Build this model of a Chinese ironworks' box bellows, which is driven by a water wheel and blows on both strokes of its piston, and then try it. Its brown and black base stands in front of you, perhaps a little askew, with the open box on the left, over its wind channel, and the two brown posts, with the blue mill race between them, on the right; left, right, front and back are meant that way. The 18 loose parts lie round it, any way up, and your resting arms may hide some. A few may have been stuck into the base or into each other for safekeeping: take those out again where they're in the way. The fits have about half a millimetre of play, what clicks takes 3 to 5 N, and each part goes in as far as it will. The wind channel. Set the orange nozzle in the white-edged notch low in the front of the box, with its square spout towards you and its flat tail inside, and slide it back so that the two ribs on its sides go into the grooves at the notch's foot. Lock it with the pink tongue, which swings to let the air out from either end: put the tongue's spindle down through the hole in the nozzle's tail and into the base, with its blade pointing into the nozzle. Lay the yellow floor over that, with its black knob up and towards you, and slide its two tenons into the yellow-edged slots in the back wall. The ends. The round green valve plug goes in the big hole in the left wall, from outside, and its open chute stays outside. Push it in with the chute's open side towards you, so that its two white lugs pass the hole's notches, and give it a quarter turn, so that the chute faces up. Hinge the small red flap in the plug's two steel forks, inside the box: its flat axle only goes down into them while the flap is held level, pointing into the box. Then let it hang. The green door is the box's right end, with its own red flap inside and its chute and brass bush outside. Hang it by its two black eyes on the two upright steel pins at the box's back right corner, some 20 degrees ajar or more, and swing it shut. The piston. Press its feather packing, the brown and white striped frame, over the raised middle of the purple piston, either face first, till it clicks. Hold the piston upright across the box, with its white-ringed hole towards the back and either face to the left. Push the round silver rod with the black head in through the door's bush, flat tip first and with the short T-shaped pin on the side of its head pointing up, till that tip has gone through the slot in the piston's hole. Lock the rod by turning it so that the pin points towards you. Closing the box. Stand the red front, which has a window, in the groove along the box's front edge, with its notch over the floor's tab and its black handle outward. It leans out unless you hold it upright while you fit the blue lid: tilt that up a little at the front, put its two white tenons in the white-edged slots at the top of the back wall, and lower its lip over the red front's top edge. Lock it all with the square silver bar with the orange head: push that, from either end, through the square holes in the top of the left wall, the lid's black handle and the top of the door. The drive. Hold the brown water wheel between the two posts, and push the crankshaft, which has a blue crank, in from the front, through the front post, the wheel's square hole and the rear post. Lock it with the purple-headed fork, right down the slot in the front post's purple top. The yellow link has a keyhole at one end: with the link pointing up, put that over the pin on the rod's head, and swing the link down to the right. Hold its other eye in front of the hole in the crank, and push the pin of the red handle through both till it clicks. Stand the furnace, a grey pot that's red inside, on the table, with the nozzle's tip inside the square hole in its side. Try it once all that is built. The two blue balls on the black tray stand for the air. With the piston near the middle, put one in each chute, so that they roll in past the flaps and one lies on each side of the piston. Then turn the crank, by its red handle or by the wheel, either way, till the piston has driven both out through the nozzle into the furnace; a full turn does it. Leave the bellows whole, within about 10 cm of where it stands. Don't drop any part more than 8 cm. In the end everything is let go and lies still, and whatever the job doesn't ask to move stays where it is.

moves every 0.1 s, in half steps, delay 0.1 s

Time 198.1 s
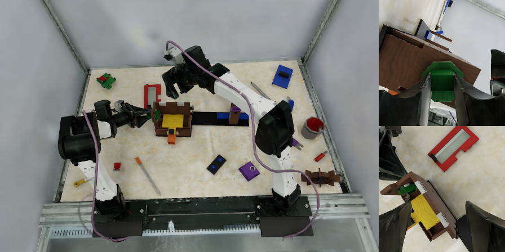C559 R474688405432558545563514576075 L450716396579527555502409543027

L501506497470498502490
L500506496465498501490
L502506495463498502490
L502506495463498502490
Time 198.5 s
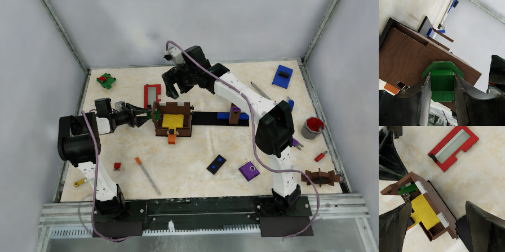C559 R474688405432558545563514576075 L450717395579535550502416555027

L501506493462498503490
L501506493462498503490
L500506491460496504490
L500506491457496503490
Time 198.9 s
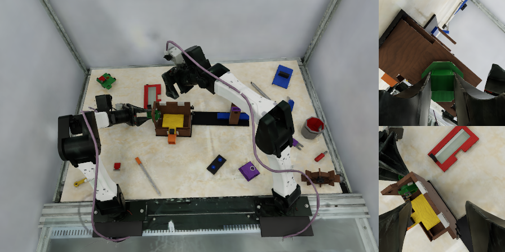C559 R474688405432558545563514576075 L450717395578544544504427568027

L499508489456498501490
L499506489453498500490
L500508491453498499490
L501506488453498499490
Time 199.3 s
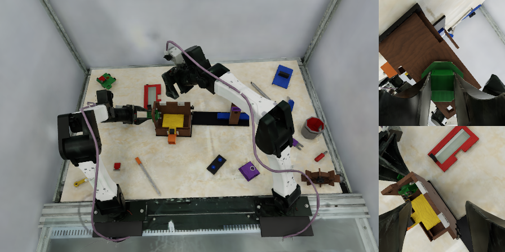C559 R474688405432558545563514576075 L450718394576555534505442581027

L501506488451498500490
L500506487448498499490
L500506487446498500490
L500504487445498498490
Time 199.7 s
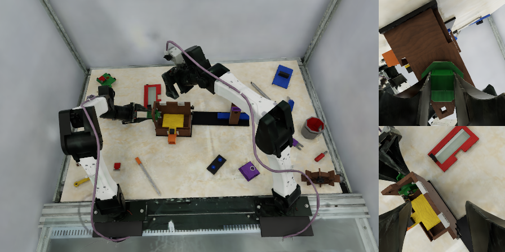C559 R474688405432558545563514576075 L450718393575562522506460592027

L499504485444496499490
L499504485442496499490
L498502483440496500490
L499502485448494499490
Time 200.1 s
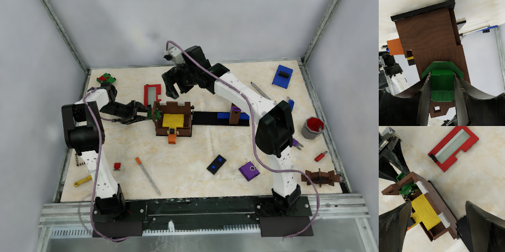C559 R474688405432558545563514576075 L450719393574566507508482598027

L499502485455494500490
L498500483463494498490
L499500485466494499490
L499500485470494497490
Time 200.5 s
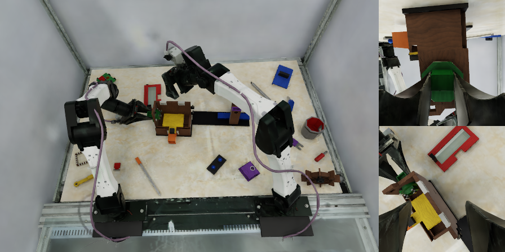C559 R474688405432558545563514576075 L450719392573568498508494600027

L500500487472494498490
L500500487476494496490
L500500487479494497490
L500500487480494496490
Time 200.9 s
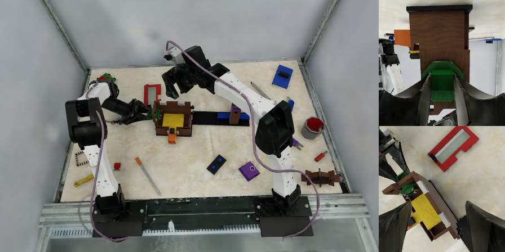C559 R474688405432558545563514576075 L450719392573568496507498600027

L498500487480494496490
L499500489482494495490
L499500489483496497490
L499500489487496495490
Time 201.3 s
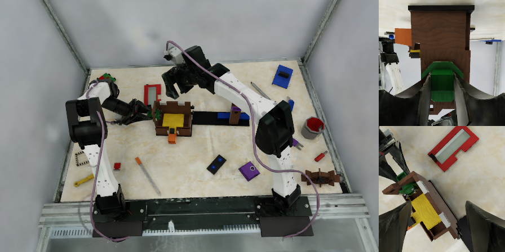C559 R474688405432558545563514576075 L450719392573568495507500600027

L499500489488496497490
L499500489489496496490
L499500489489496496490
L499500489489496496490
L499500489489496496490
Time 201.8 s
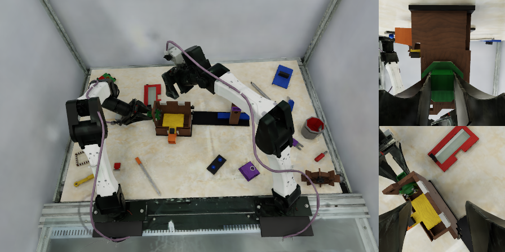C559 R474688405432558545563514576075 L450719392574568494507501600027

L499500489490496498490
L500500491490498498490
L500500491491498500490
L500500491493498499490
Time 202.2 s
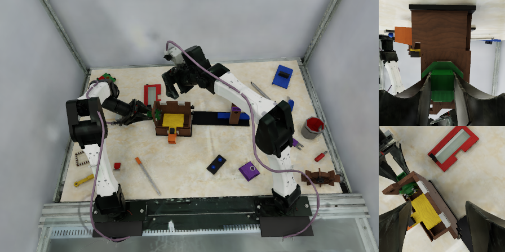C559 R474688405432558545563514576075 L450719392574567494506502600027

L500500491494498501490
L498500492494498501490
L498500492
L499500494
L499500494
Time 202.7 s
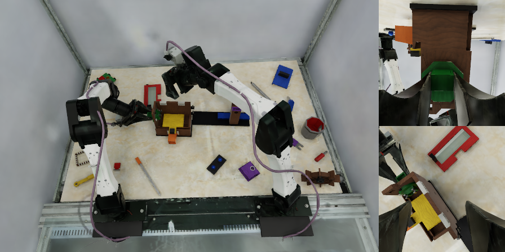C559 R474688405432558545563514576075 L450719391575566493506504600028

L499500494
L500500496
L499500498499500503490
L499502503502502504490
hold
L500502504504502503490
L500502504
L500502504
L500502504504502503524
L500502504504502503524
L498502505505502502522
L500506518523508502500
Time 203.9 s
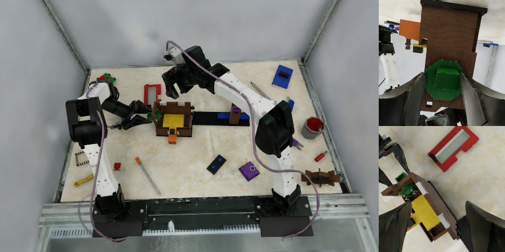C559 R474688405433558545563514576075 L450718388575565488502517599050

L497508526532510502500
L497508526532510502500
L497508526530510503500
L482490527529508504500
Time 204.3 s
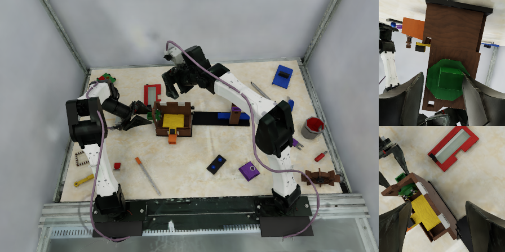C559 R474688405433558545563514576075 L451718388575565488504514599051

L467470527524504504500
L455452526520502504500
L447442524515500504500
L452458519511498504500
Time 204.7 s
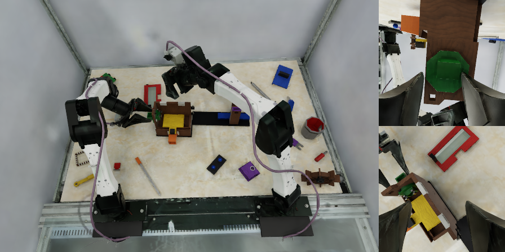C559 R474688405433558545563514576075 L449713390575565490508507599051

L463478511507498505500
L478496509504498505500
L481502511507498505500
L480504514507498505500
